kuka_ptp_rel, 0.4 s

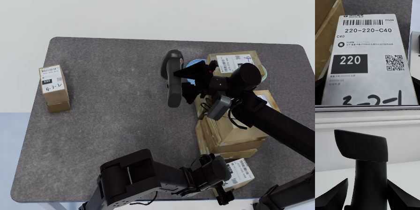R joints 34 89 70 35 -54 -74, 278 55 410, 1 99 17, 4 -17 99, 47. L joints -77 107 52 20 -2 0, 113 -169 63, 20 -79 -57, -97 -24 -1, 90. Camera -116 189 911, 53 -14 -84, -8 -99 11

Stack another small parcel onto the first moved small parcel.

R: GRIP(2.4)
L: PTP_REL {A1 -0.17, A2 -8.81, A3 -3.11, A4 -5.67, A5 -0.23, A6 -0.10}
L: GRIP(90.0)
